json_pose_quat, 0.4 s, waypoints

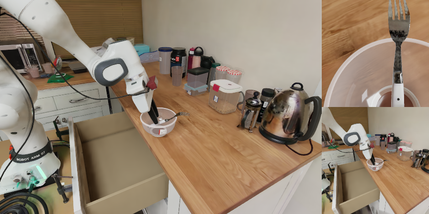R 479 -149 80, 33 -19 -93, -52 -85 -1, 44. Camera 184 -720 484, 43 77 -48, 87 -49 0
{"arm": {"position": [0.479, -0.149, 0.080], "rotation": [0.047, 0.944, -0.267, 0.187], "gripper": 0.044}}

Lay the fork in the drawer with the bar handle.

{"arm": {"position": [0.497, -0.159, 0.056], "rotation": [0.050, 0.944, -0.270, 0.184], "gripper": 0.045}}
